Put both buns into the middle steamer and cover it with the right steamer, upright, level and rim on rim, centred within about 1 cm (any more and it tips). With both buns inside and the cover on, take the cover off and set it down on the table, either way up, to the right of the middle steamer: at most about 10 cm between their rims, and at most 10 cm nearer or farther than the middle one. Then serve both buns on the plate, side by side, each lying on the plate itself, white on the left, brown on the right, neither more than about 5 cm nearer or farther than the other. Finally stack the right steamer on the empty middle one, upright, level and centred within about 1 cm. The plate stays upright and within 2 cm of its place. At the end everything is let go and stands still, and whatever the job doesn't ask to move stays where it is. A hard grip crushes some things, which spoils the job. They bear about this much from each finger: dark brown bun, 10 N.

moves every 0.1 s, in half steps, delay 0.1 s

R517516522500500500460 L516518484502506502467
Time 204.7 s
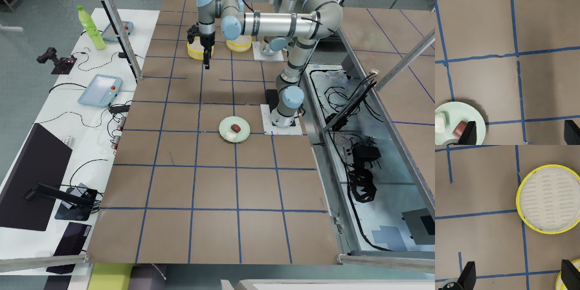C561 R491662586491600500508501600090 L493670468502600498509502600089

R533532543500498498460 L529536467502512504467
R560556578500498498460 L554566438504522508467
R581576606 L574588416506530510490
R598592625500498498462 L587608397506536512476
R608602637500496496477 L597618389506540514491
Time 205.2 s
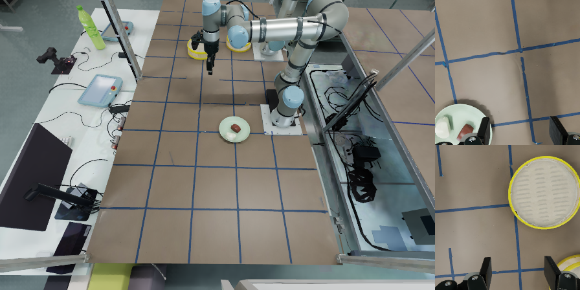C561 R497668594492600500507501600054 L499677462500600499517501599060

R612606643500496496487 L603626383506542514500
R616610645500496496487 L605628383508542514500
R616610647 L606630381508542514500
R618610647500496496500 L607630383508542516500
R618610647 L607630383508542516500
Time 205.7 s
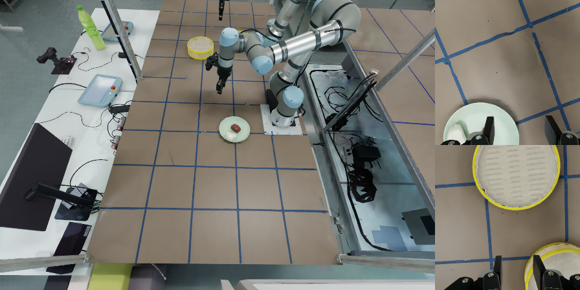C561 R514684616495600500505500600036 L514696444493600504538499593056

R618610647500496496500 L607630383508542516500
R616612645 L605628383508542516500
R616612645500496496500 L605628383506542516500
R616612645 L595616393506540514500
R618612647500496496500 L587606403506536512500
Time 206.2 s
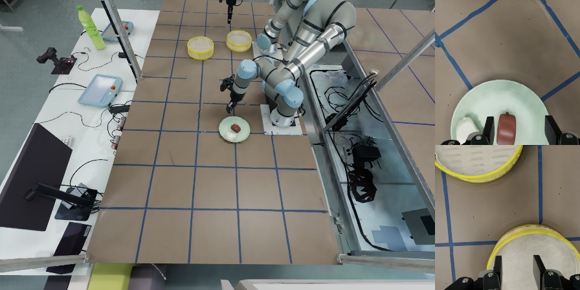C561 R531701638497600500504500600036 L529715426487599511557498582056

R618610647 L568584426504528510500
R618610647502496496500 L554566442504522508500
R608600635 L535542463502514506500
R600592623502496496500 L521526477502508504500
R581574598 L512514490
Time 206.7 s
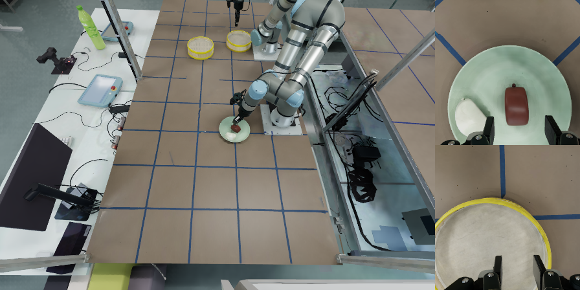C561 R548718660499600500502500600036 L539727415484598515569500573056

R562558576 L506506496
R541538549 L502504498
R525524529
R514512516
R506506508
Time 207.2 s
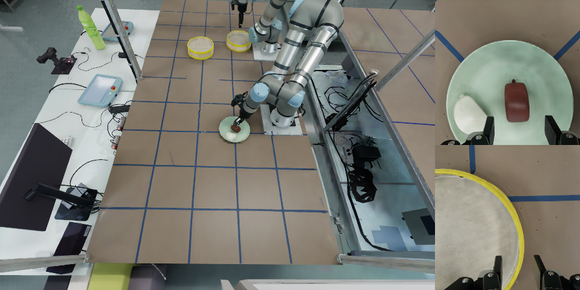C561 R557726671500600500501500600036 L540729414484597516570500572056

R504504504
hold
hold
hold
hold
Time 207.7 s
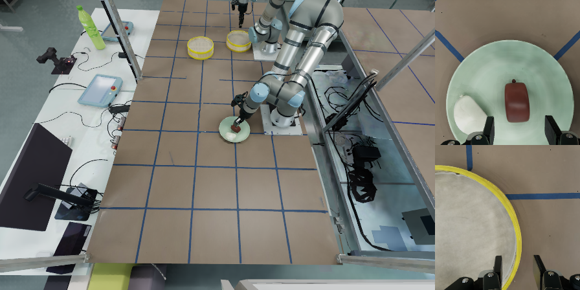C561 R558726672500600500500500600036 L540729414484597516569500572056

hold
L498520504500494500500
L496544508500490500500
L492570512500488500500
L488592516500488500500
L488592516500492500500
L488588516
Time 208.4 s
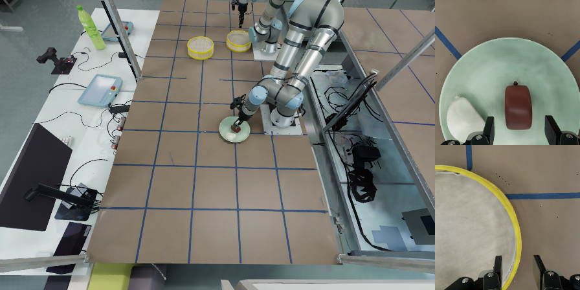C561 R558726672500600500500500600036 L539736415483597515566500575056

L490572512
L490558510
L494540508500500500476
L496526506500500500476
L498514504500500500476
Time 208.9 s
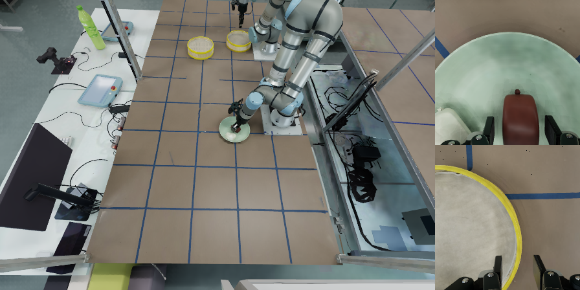C561 R558727672500600500501500600036 L538746416483597515565500576056

L498508502
L500504500500500500485
hold
L500482500
L500464500
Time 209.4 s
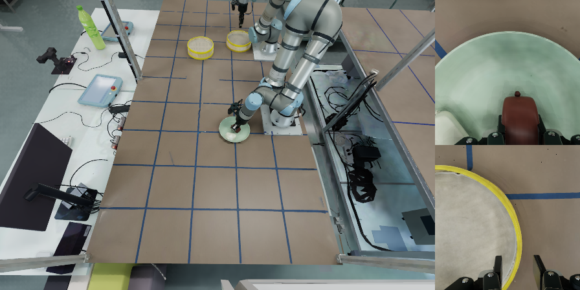C561 R558727672500600500500500600036 L538748417483597515565500576032

L500436500
L498414498
L500414498
L500422498
L500442500
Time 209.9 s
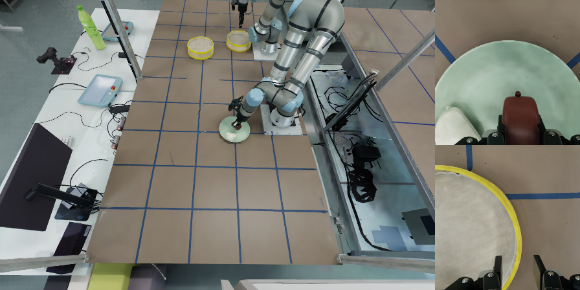C561 R558726672500600500500500600036 L538739417483597515565500576032

L500458498
L500474498
L500484498
L500490498
L500494498
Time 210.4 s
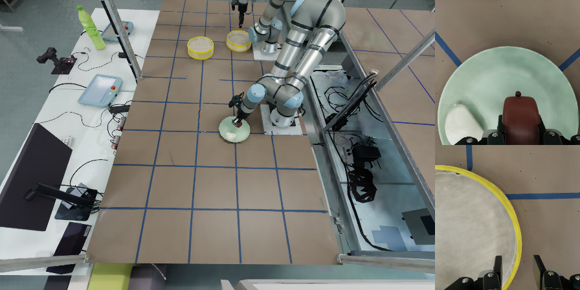C561 R558726672500600500500500600036 L538734417483597515565500576032

L498496498
hold
hold
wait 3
L493500532
L484498563
